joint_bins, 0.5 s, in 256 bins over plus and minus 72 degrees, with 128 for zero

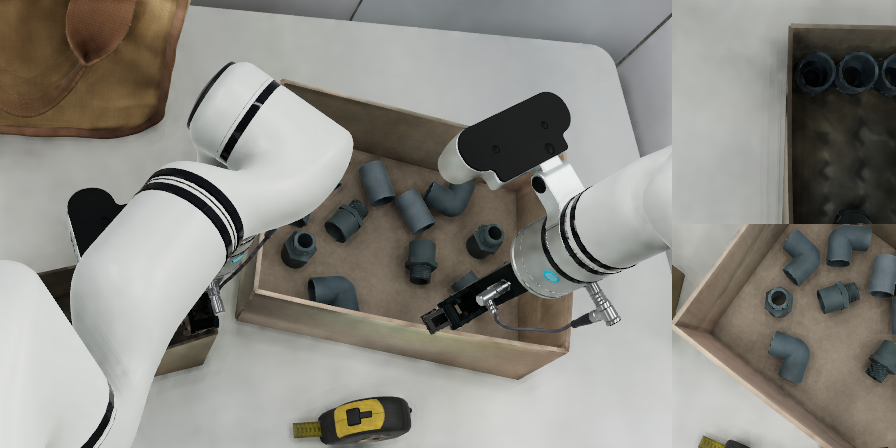R joints 46 105 -95 -93 -139 -115 196, 332 -166 146, 6 5 -100, 44 -90 -1, 40. L joints -76 -119 106 31 134 79 -320, 376 52 55, 0 -1 -100, 98 19 0, 33. Camera 127 190 855, 35 -32 -88, -13 -95 29

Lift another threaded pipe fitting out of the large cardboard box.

138 128 137 156 114 137 170 163 156 151 126 195 110 150 144 159
